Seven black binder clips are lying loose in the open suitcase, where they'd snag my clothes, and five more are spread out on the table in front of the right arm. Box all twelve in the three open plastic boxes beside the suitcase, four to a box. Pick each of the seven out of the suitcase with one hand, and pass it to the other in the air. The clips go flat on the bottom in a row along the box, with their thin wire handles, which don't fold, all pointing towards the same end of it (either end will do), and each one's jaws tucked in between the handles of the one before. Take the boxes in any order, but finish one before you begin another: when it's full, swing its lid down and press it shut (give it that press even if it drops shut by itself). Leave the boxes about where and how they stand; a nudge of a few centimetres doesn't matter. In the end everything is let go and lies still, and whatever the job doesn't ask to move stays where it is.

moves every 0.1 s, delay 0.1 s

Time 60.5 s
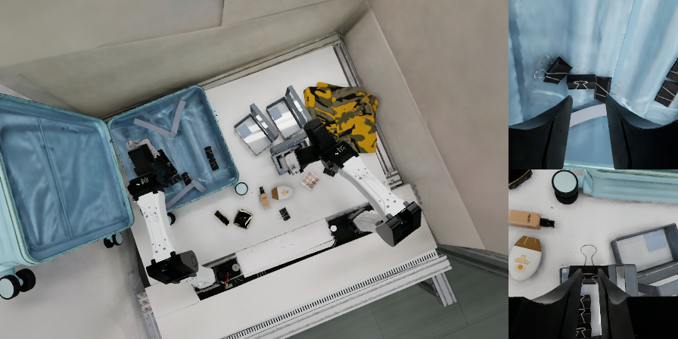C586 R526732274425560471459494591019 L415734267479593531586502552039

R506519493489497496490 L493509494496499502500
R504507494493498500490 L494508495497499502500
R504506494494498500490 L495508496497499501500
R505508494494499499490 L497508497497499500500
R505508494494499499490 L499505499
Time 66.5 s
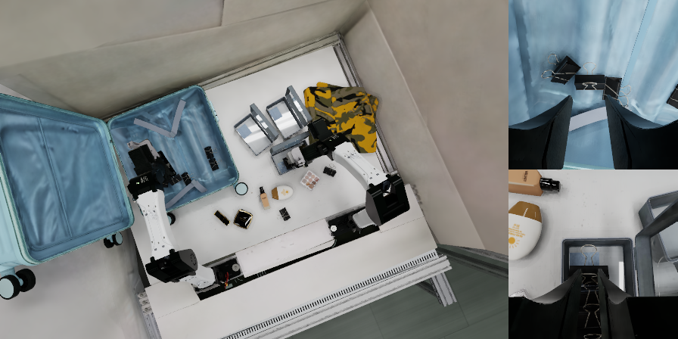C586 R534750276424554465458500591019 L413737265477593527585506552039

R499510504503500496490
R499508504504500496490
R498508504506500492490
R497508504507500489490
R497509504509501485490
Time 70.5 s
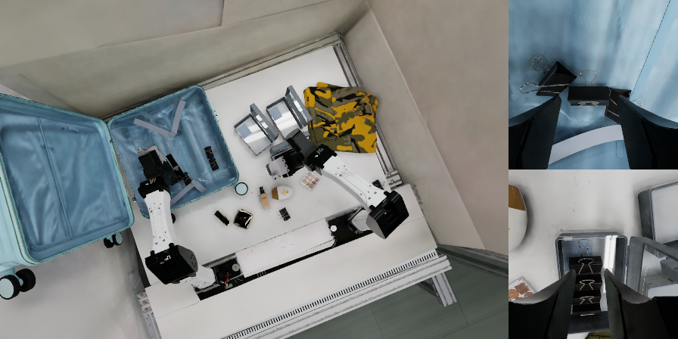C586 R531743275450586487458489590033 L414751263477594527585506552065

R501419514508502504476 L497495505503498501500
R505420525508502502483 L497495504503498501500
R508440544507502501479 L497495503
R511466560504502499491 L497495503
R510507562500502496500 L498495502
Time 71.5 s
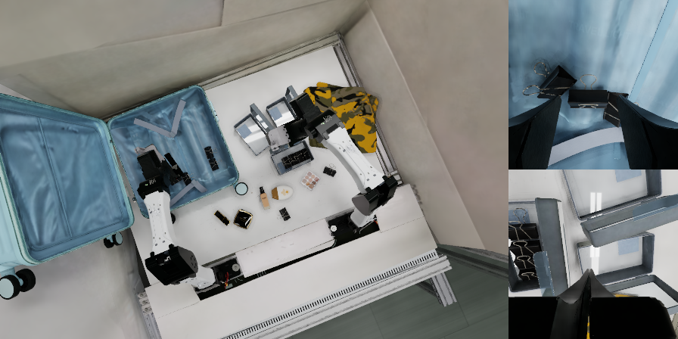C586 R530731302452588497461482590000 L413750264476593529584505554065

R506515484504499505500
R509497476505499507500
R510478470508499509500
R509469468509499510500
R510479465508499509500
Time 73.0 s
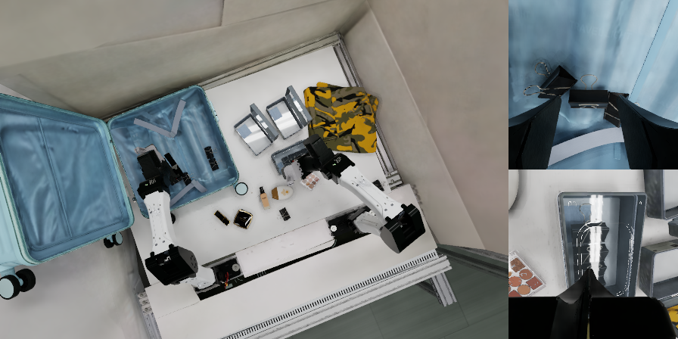C586 R543748278448585501461475588000 L413750264476593529584505554065

R501517492
R503517490496500499500
R504517489495500498500
R505517489495500498500
R505517489495500498500
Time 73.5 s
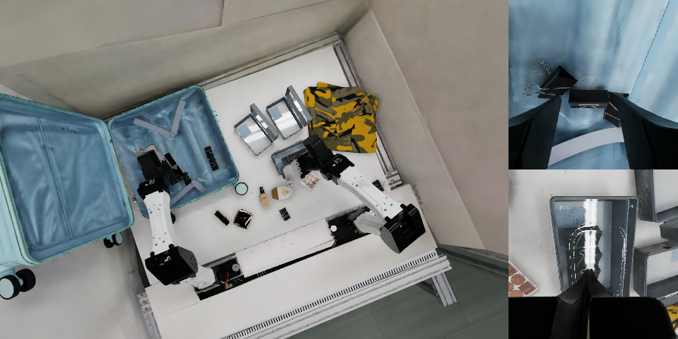C586 R542748279446584503461472588000 L413750264475592529584505554065

R505517489495500498500
R505517489495500498500
R505516489495500498500
R505517489495500498500
R505517489495500498500
R505517489495500498500
R505517489495500498500
R505517489495500498500
R505517489495500498500
R500500500500500500500 L500500500
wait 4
L501502499
R500493500 L501502499500500500460
R500486500 L500502499500500500460
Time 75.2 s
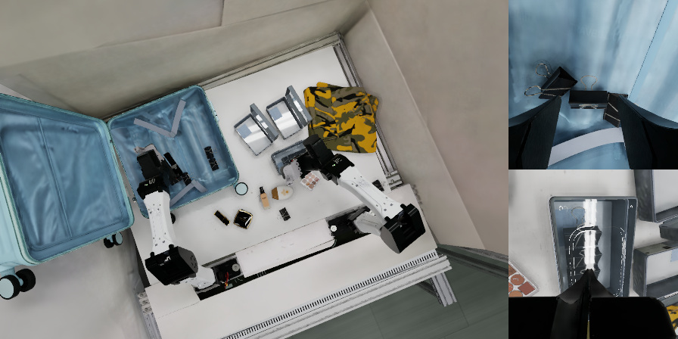C586 R542748279446584503461472588000 L413749265475592530584505554056

R497469500498504503500 L501502499500500500460
R493452501497507507500 L501501499499500500480
R485442503491518518500 L501501499500500500484
R478437502485527528500 L500501499500500500489
R473437500476532537514 L500500499500500500489
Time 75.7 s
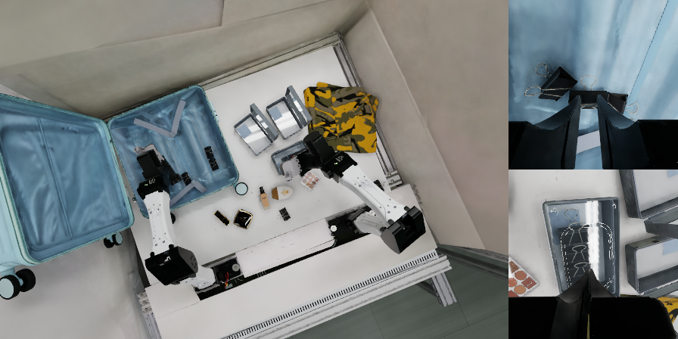C586 R540739279443582504473476593000 L413749265475592530584505554019

R469435504471534544511 L501500499499500500489
R465435506465531548532 L501491499
R463436504462527550521 L501482499
R462436501458519550538 L510467501507499496490
R462433499457512549523 L519454504516499493490
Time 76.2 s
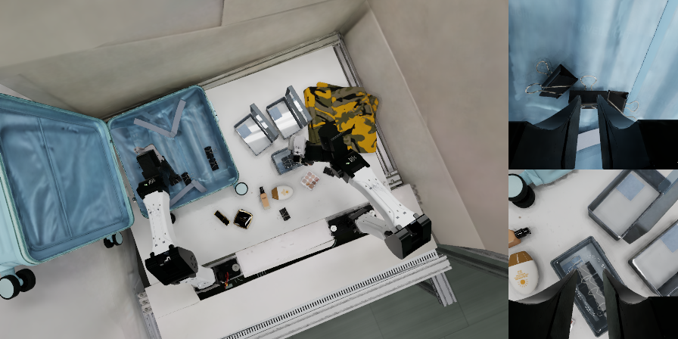C586 R530726281415552509519514597038 L413748264476593529584505554019

R462430500457504546536 L539446507530498484490
R464434500457497542521 L555439509543499477490
R464442498457490536515 L564441516551502469490
R464445496458485531500 L566442525555505465490
R466451494464483525500 L566444531555512461490
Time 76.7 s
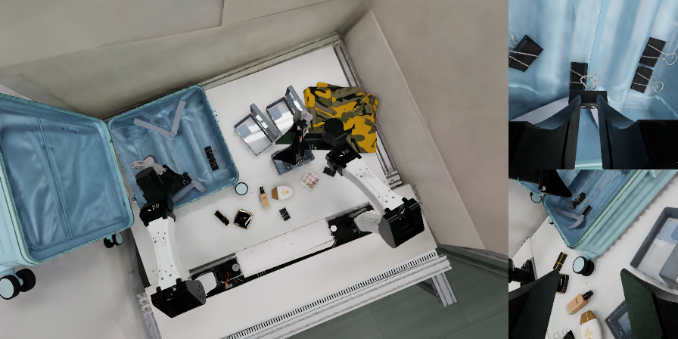C586 R516712284401513498507570571074 L430732261495578562579465551019

R467453492471482522500 L569444531554518459490
R477456488484485517500 L572440529551527459490
R488461486494488513500 L574434525549534461490
R498466488501492509500 L578428520545542465490
R501470492505495508500 L582431514541548469490
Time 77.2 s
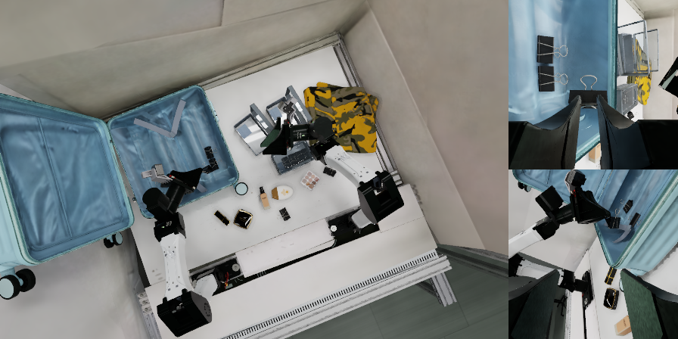C586 R507706284401495485489589545074 L450720270536530588554416507019

R501476494506496506500 L593441506533554476490
R501481494506497505500 L601446499528558482490
R501483495506497504500 L589450495524551490490
R500485496506498504500 L571454492522541496490
R500488497505499503500 L540467487516525499490
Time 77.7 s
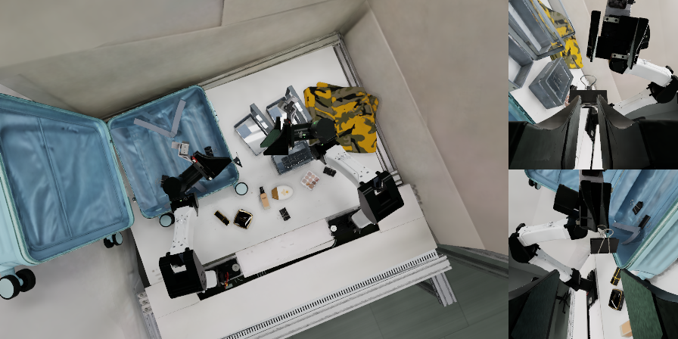C586 R507702283402492482484587547074 L481707275582494556520410461019

R500492497503500502500 L519480490510514500490
R500495498 L508491493505508501490
R500496498 L505496496503505501490
R501496499 L504498498503504501490
R501496499 L504498499503503501490
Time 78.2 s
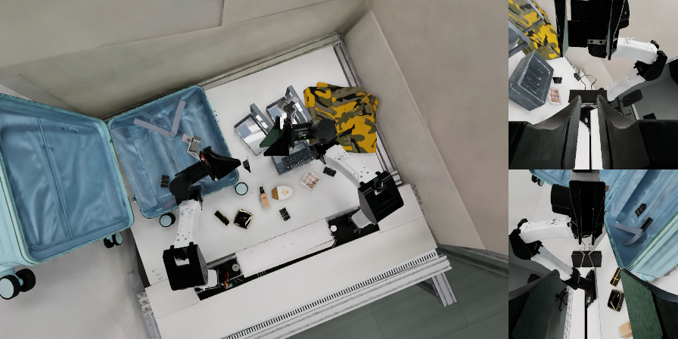C586 R507701282402491481482585549074 L485702273588490547515413453019

R501496499 L503499500502502501490
R501497499 L503499500
L503499500
L503500500
R500503501
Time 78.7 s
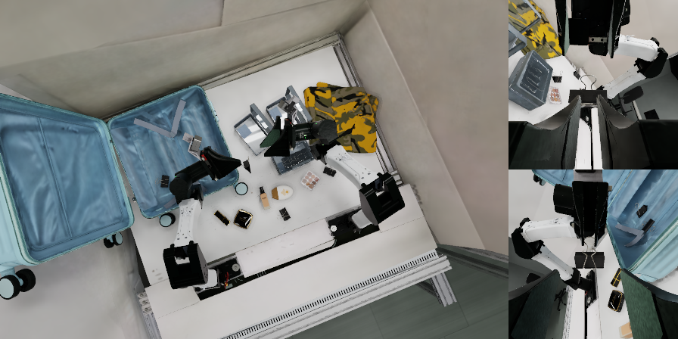C586 R507700282402490481482585550074 L485702273589490545515414451019

R500503501
R500503501
R500503501
R496504498499502500500
R492504494499503501500
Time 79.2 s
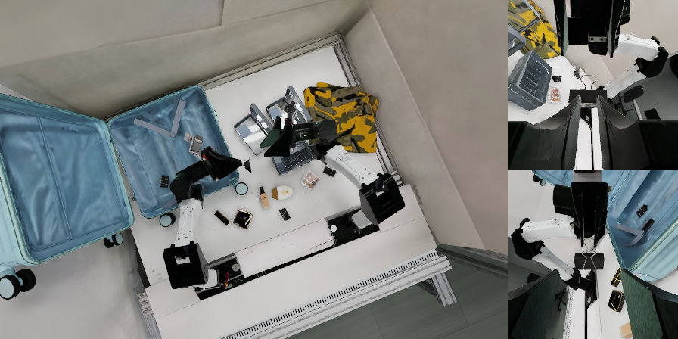C586 R507700282402490481482585550074 L486702273589490545515415450019

R484504487498505502500
R478505481498507504500
R475502482500507504500
R475499486501506504500
R480497494502505504500
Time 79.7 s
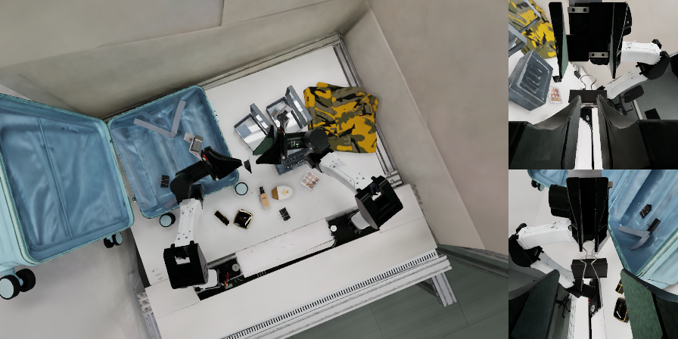C586 R499702274402489485483587546074 L486702273589490545515414451019

R484498498503505503500
R490498501503504503500
R493499502504503502500
R496500503503502502500
R498500503503501502500
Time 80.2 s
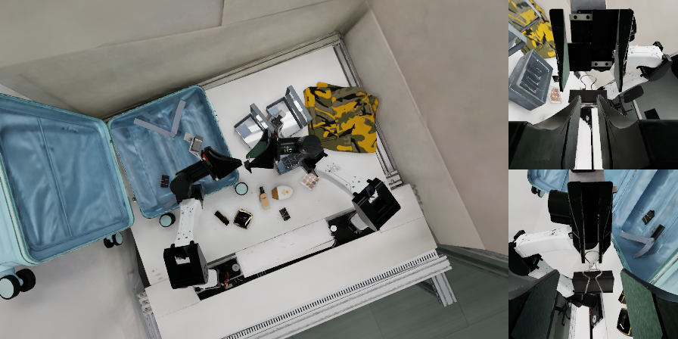C586 R495701273401487489484587547074 L486702273589490545515414451019

R498500502503500502500
R498500502503500502500
R498500502503500502500
R499500502503500501500
R498501502
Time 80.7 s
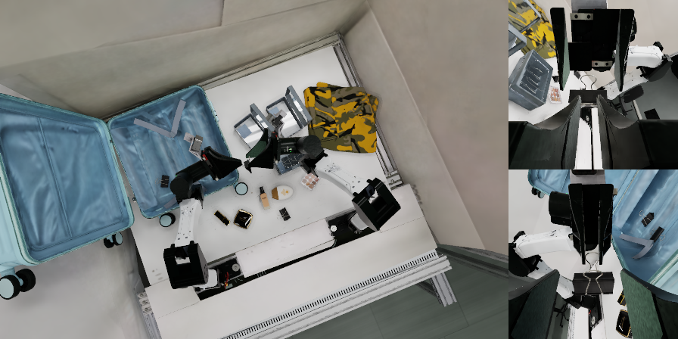C586 R495701273402486489483586548074 L486702273589490545515414451019

R498502502
R498502502
R499502502
R499503501
R500503500
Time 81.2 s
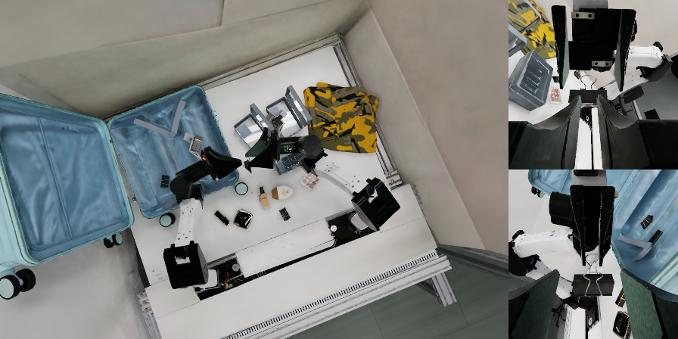C586 R494701274402486489483585550074 L486702273589490545515414451019

hold
hold
hold
R500501500500500500460
R500501500500500500460
R500501500500500500460
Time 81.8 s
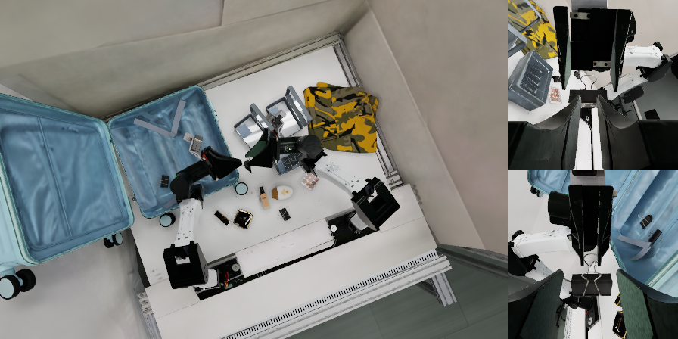C586 R494701274402486489483585549036 L486702273589490545515414451019

R500500500500500500472
R500500500500500500476
R501498499500500500488
R501498498500499500489
R501498499500499500489
R501498498500499500489
R501498499 L499500500
R500498499 L499500500500500500521
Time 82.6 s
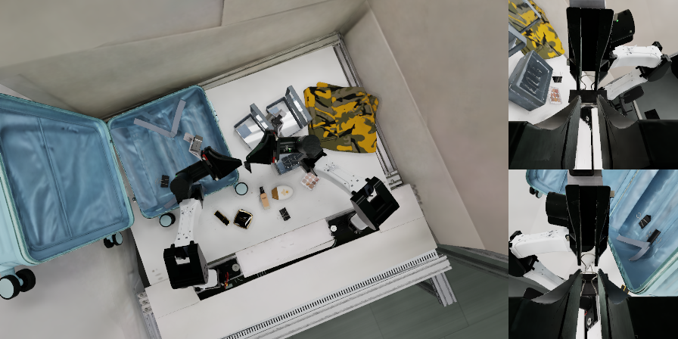C586 R494702274401487489483585550019 L486702273589490545515414451019

R501498499 L499500500500500500521
R503498501 L495500499500500500519
R506498502 L491499498
R511506512501507497490 L475498496502496502500
R515514520502514493490 L462498493505493505500
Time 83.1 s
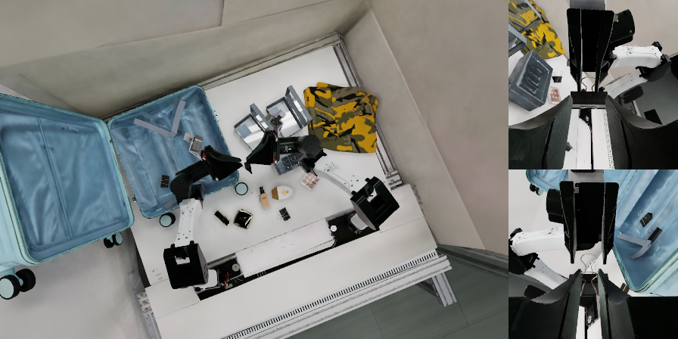C586 R494702273402487488483585550019 L485702273589490545515414451039

R515531532507526483490 L447502490509485512500
R514545541510536473490 L443505486513480519500
R509553542516539462490 L450511485513480526500
R507562541519538453490 L456518488511480531500
R506568536522532445490 L459531492506482535500
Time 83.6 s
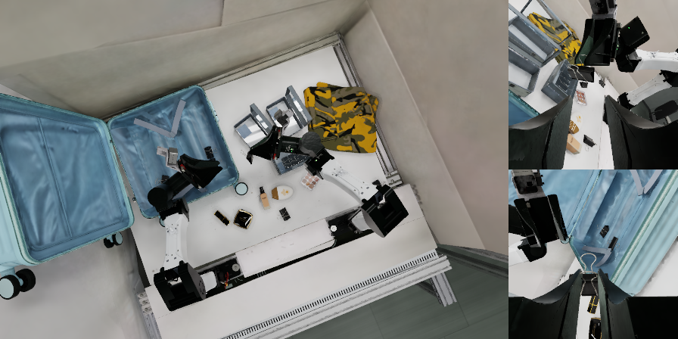C586 R496713284403512521522578559019 L465700269577498564544429445039

R507565535524526440490 L460545493500484538500
R513563537525520438490 L459552492496489543500
R517571538523516435490 L458549491494494548500
R523574531517512441490 L458545488492504553500
R527567523512509448490 L458546483489511555500
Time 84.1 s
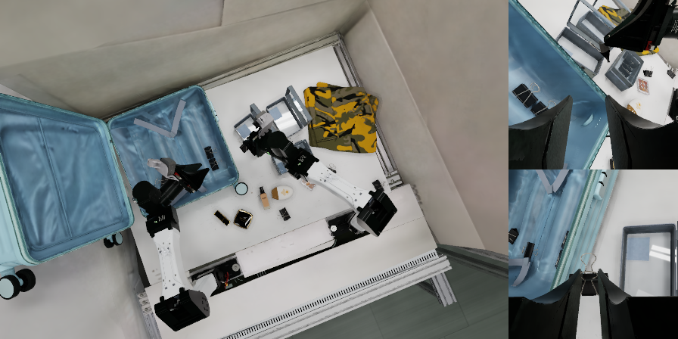C586 R490728296431553550570530565019 L451712269557531576581461455039

R528545514508506464490 L459552480485522554500
R523523510505504477490 L459564477479529552500
R517510506504503487490 L463570474476538546500
R511505504503502492490 L466568472475545540500
R507505503502502495490 L475555473478544530500
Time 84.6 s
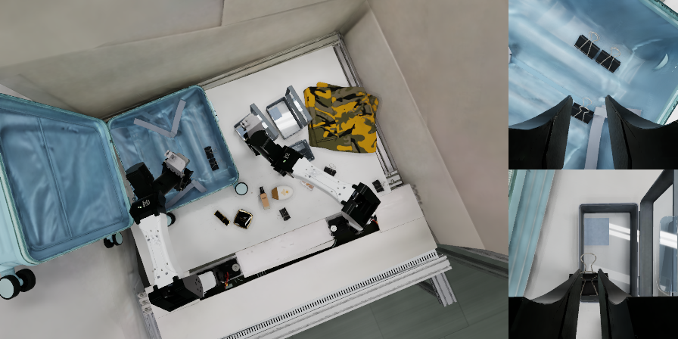C586 R496738298450567555577506563019 L434728267541574553576504435039

R506505502501501496490 L483544475481540521500
R505504502501501497490 L495527478486528511500
R503504501 L502513484491518504500
R501503500 L507504490495510500500
R500503500 L509501494497506497500
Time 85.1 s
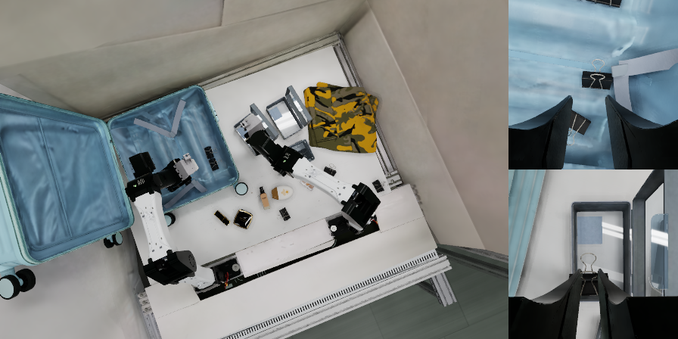C586 R497739299453567557578502563019 L427738262537589528551506414039

R500503499 L509502497498504496500
R500503499 L509502498498503496500
R499502499 L509502500498502496500
R499502499 L508503500499501496500
L506502500499500496500
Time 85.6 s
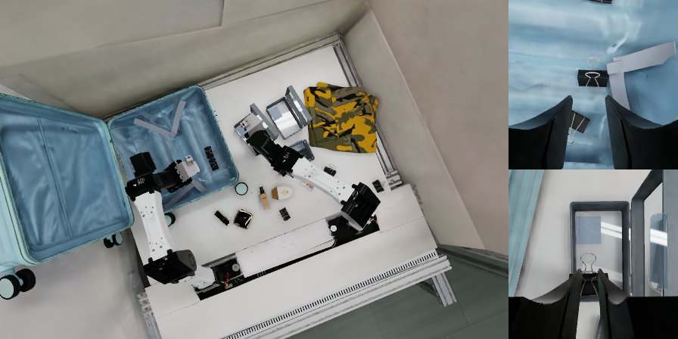C586 R497739299453568557578502563019 L428738261538589525547504412039

L504501500
L502500500
hold
hold
hold
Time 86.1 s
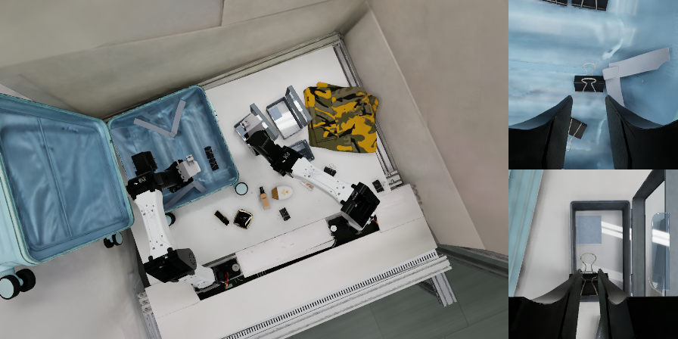C586 R497740299453568557578502563019 L430739261541588524547502412039

L498499501
L498499501
hold
hold
hold
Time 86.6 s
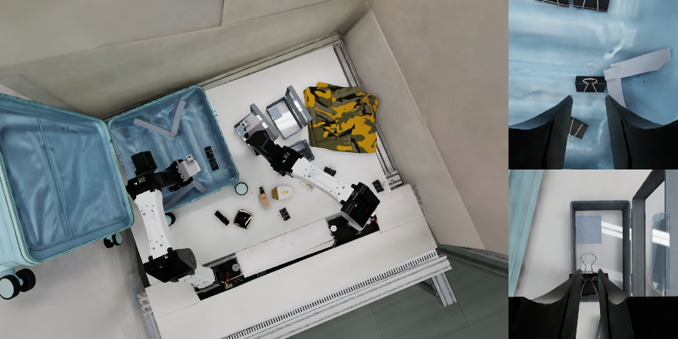C586 R497740299453568557578502563019 L430738262541588525547503412039

hold
R501502501500500499490 L499506500500500500512
R503505501500500497490 L500511500500500500512
R505514501500499496490 L501522501499500500524
R507522502501499495490 L503532501498501499516
R509529500501499495490 L503539501498500499511
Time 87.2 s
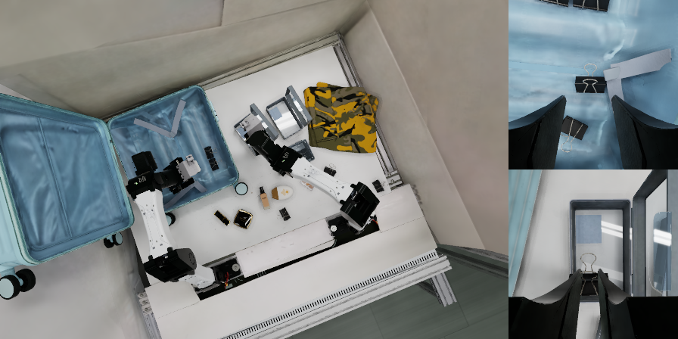C586 R498741299454569556578501563019 L430741262541588524547502412065

R510535498501500496490 L503540502
R509533498 L503533503
R507528499 L503526505
R505519499 L503518505
R504513499503500501490 L503513503
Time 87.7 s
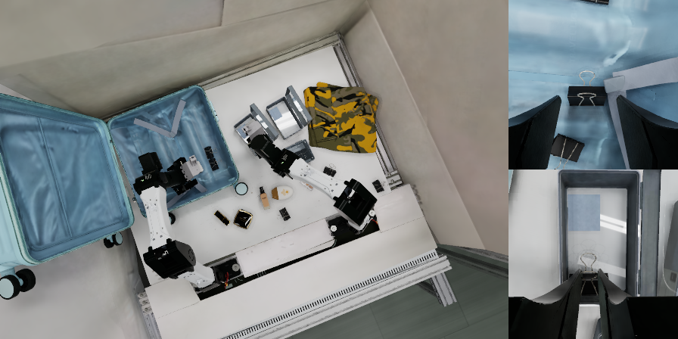C586 R501753297456571555577499563019 L430751262542588523548500412065

R503508499503500501490 L504510502
R503505500 L505508500
R502501501 L505508499
R502499502 L506508499
R502499502 L505507499
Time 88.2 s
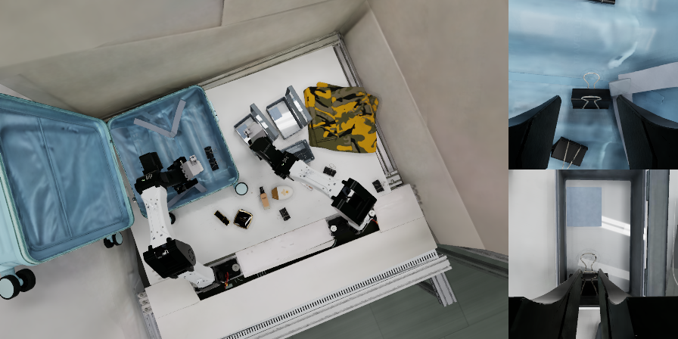C586 R501756296455570555577500564019 L430753262541588523548501412065

R503499501 L504504500
R503500501 L501502500
R503499501
R503499500
R503499500
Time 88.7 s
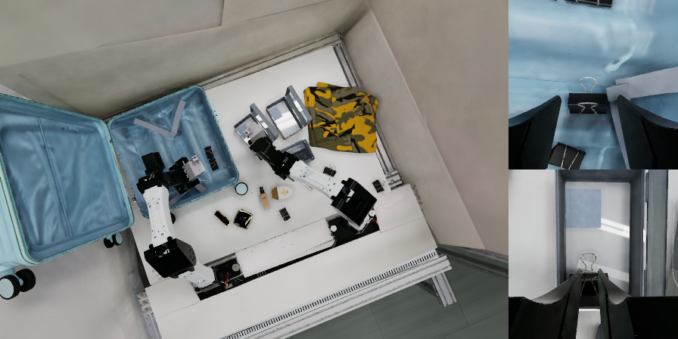C586 R501756297455569556577499564019 L431754262542588523547501412065

R502499500
R502499500
R502499499
R502499499
R502499499
R502499499500501499517 L500501500500500500460
R501499499500501499517 L500501500500500500460
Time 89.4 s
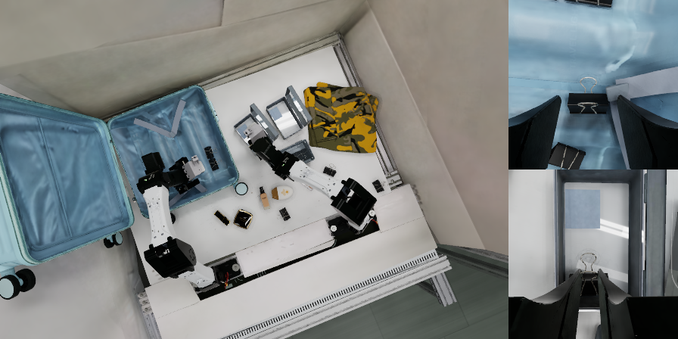C586 R501756297455569557577498563020 L431754261542588522548499412056

R500499500500500499515 L499500503502501501460
R497499500 L497498507504502501477
R495493501500500502500 L498497505502502501484
R494488501501500503500 L499497501501502500488
R493476503503500505500 L499496501501501500488
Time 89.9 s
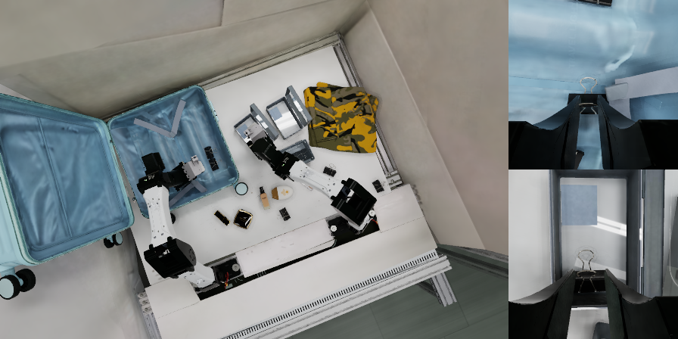C586 R502757297457570557578497563035 L431754262542588523548500412020

R492463504505500508500 L499495501501501500488
R493452501505500513500 L500486501
R495445497504500517500 L500477501
R501448488501500523500 L505458503504500500490
R503453482498500528500 L510439506507499499490
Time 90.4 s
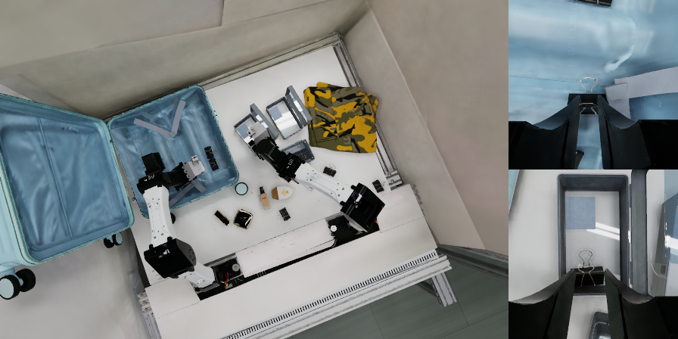C586 R504745295451564559578501563035 L431753262542588523548500412020

R506454474495499535511 L528422510513496495490
R506450473493498541511 L544407513519493490490
R510440469492495550521 L566400517522491481490
R511430465491492556513 L579404516521491473490
R513422457491486560521 L580420510513492467490
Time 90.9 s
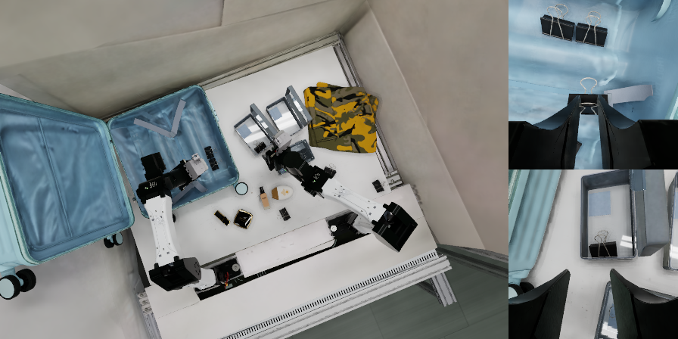C586 R514733282430546554571535561058 L446728265549578539554508416020

R513415451491480562513 L577432506506493462490
R514413446493475559513 L577435499497496459490
R516414441495471554505 L580432491492500457490
R514418437498469545500 L580426480484504457490
R514422435500468539500 L580421471479507457490
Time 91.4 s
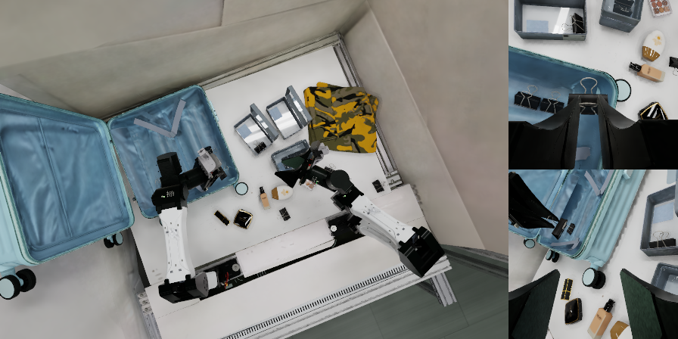C586 R523711264407499537524573564073 L475714265577552537555475420020

R509438446502474528500 L576423462473509459490
R505456459502480519500 L572430453467512461490
R502474476501487511500 L557446455471511469490
R500487485500491506500 L542456461477509477490
R500493491500494503500 L522467474487505485490
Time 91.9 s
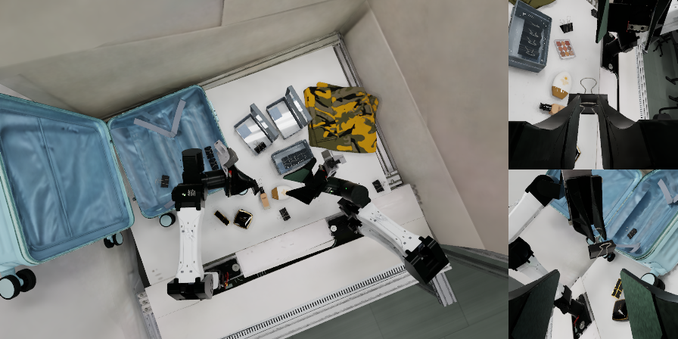C586 R526696252405476518494574567073 L500699253596525513528430434020

R499496493500495502500 L509471486496502491490
R499497494500496502500 L502475493502501495490
R499497495500496502500 L500478495504501497490
R499498496500496501500 L500480494505501498490
R499499498 L500480495506501498490
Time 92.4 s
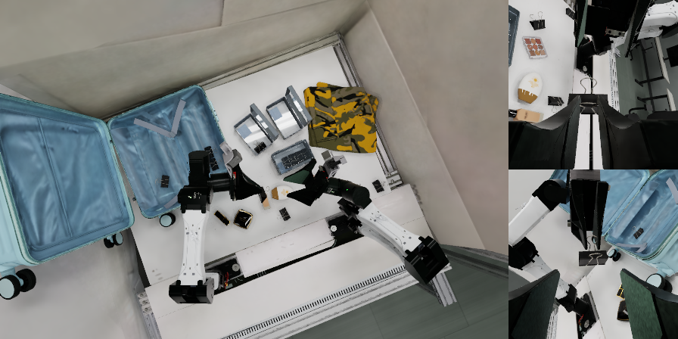C586 R526694250405474515490574567073 L502696251597520510522423441020

R499502500 L500481495506501498490
R499501501 L500484496505500499490
R499500502 L499489499504500499490
R499499502 L499495502
R500499502 L499500504
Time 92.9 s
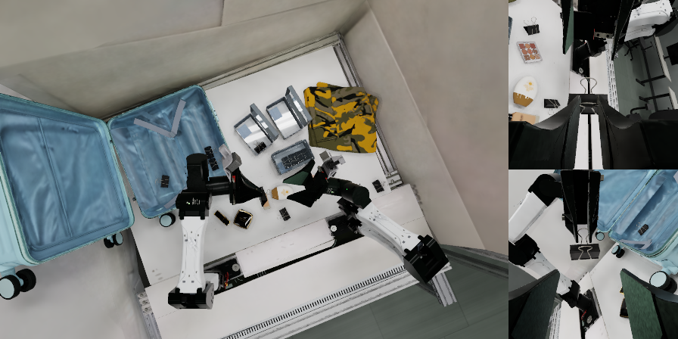C586 R526695249404475512489574566073 L503691248598518510520425437020

R500499502 L499502505
R500498502 L499503504
R499498501 L499503504
R500498501 L499504503
R500498501 L499504502
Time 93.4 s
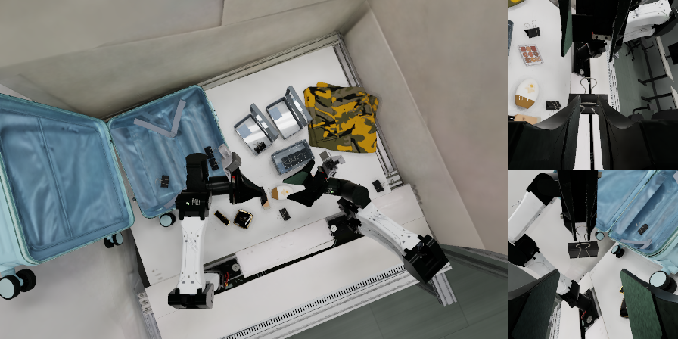C586 R526695249404475512489574566073 L503690249598517510520426436020

R500498502 L500504502
R500498501 L500504502
L500504502
R500498501 L499504502
R500498501 L500502501
R500498501
R500498501
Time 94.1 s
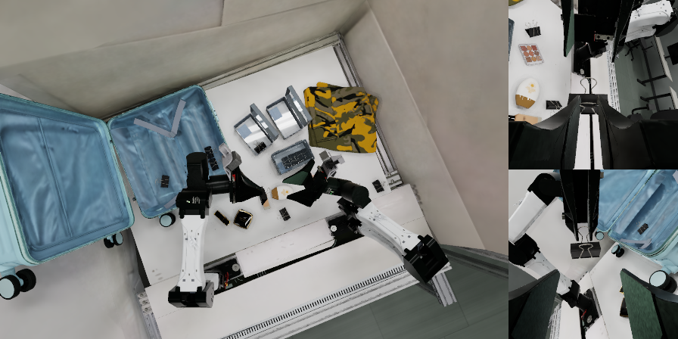C586 R525695249404475512489574566073 L503691249598518510520425436020

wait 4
R495499500
R490498499501501501500
R480496497
R471497495
R468498496501502500500
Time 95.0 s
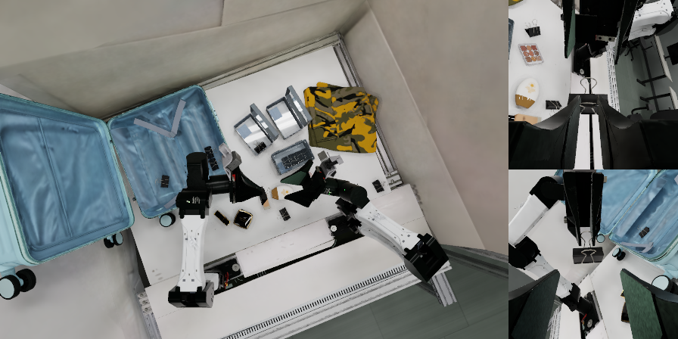C586 R521693248404474512488574566073 L503691249598518510520425437020

R469499499500503500500
R474502502500504499500
R478503503500503499500
R485503502
R490503501
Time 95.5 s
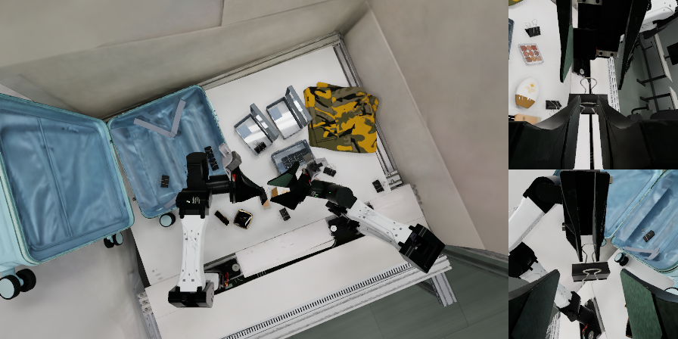C586 R511692248404474514489574566073 L503691249598518510520425437020

R494503500
R496502499
R497502498
R497502498
R497502497
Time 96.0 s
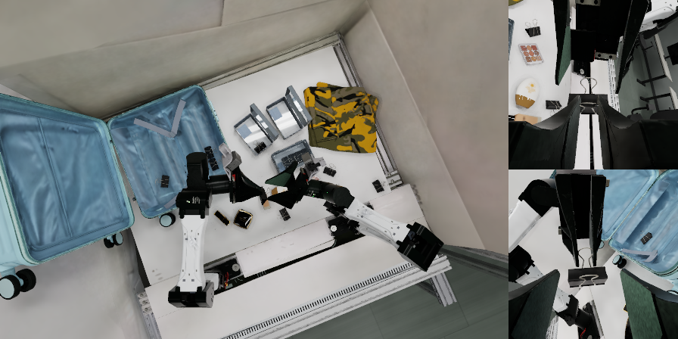C586 R510693248405474515490574566073 L503691249598518510520425437020

R498502498
R499501498
hold
hold
hold
hold
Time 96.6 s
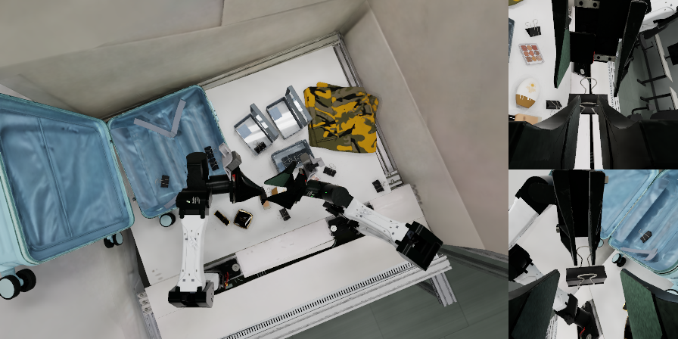C586 R510693248404475515490574567073 L503691249598518510520425437020

hold
hold
hold
hold
hold
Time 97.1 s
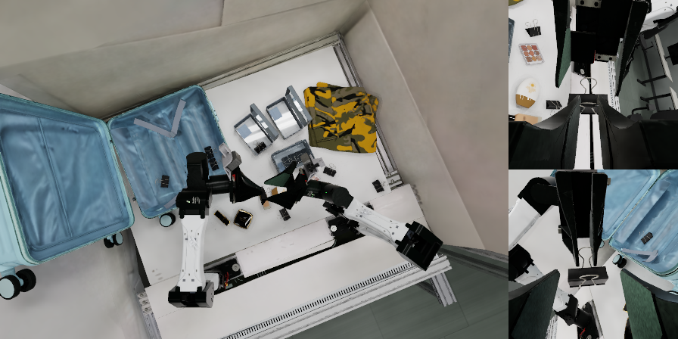C586 R510693248405474514490574567073 L503691249598518510520425437020

R499501500500500500460
R499501499500500500460
R500501500500500500460
R501500500500500500472
R501500501500501500476
